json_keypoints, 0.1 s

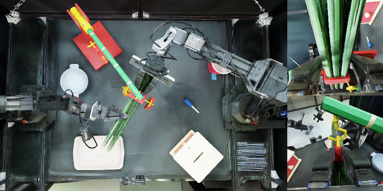R 40 7 301, -83 48 -28, 50 86 1, 12. L -29 50 250, -25 -97 -4, 4 2 -100, 50. Camera -6 4 1005, 6 -2 -100, 0 -100 2
{"right": {"points": [139.6, -50.9, 335.2, 32.3, -6.5, 301.1, 48.2, 20.8, 301.5]}, "left": {"points": [1.3, 165.7, 254.0, -27.4, 50.5, 215.0, -30.5, 48.8, 284.5]}}

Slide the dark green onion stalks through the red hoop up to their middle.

{"right": {"points": [137.4, -50.3, 335.9, 32.7, -1.6, 301.9, 42.6, 15.8, 302.1]}, "left": {"points": [15.6, 157.1, 255.7, -12.0, 41.2, 223.2, -14.7, 40.2, 281.2]}}
